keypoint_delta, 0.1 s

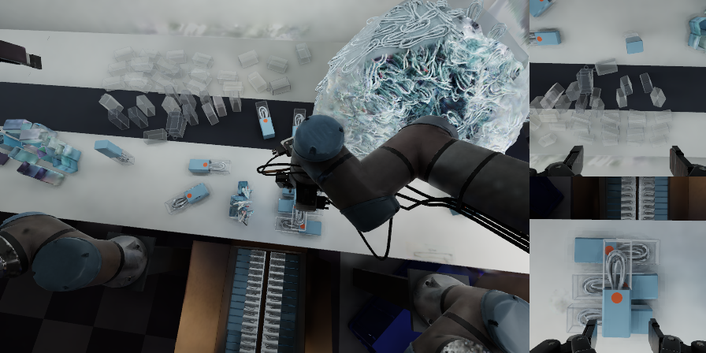R 67 631 167, 0 100 0, -99 0 12, 55. L -505 334 356, 6 88 48, -99 0 11, 87. Camera 754, -5 95 31, 100 6 0

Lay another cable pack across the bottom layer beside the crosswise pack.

R493452561507499500492500502 L500500500496500501505500500
